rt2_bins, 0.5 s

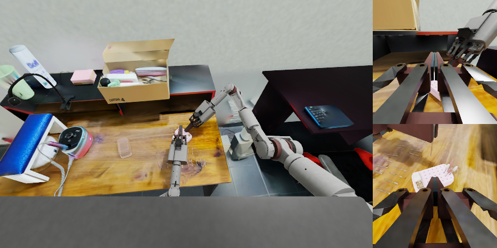R 584 -13 43, -31 63 -71, 90 44 1, 0. L 552 21 104, 100 -7 -4, -7 -100 -1, 1. Base. Head 0 55. Camera 114 -3 765, 58 -1 -82, 0 -100 1

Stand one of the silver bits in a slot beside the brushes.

0 128 128 128 128 128 128 255 127 120 122 128 127 126 255 128 128 128 128 128
